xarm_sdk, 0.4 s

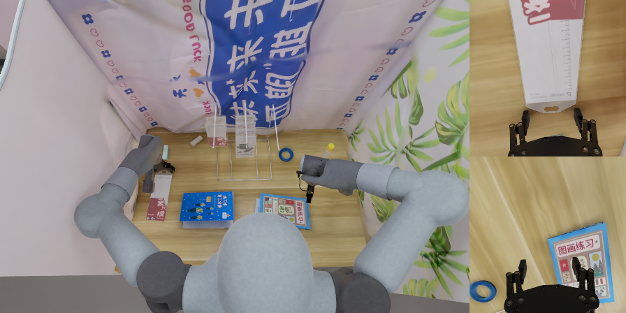R 359 -236 119, -5 -20 -98, -97 26 0, 71. L 458 411 22, 1 0 -100, 3 100 0, 70. Camera 35 54 1211, 39 2 -92, 5 -100 -1
right.set_servo_cartesian([358.7, -236.4, 119.4, 180.0, -11.9, -105.1])
right.set_gripper_position(850)
left.set_servo_cartesian([457.7, 411.4, 22.1, -179.8, 0.6, 178.3])
left.set_gripper_position(843)

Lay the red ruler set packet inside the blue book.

right.set_servo_cartesian([358.4, -236.1, 119.3, 179.9, -11.9, -105.0])
left.set_servo_cartesian([460.3, 412.4, 14.6, -179.8, 0.6, 178.8])
left.set_gripper_position(849)
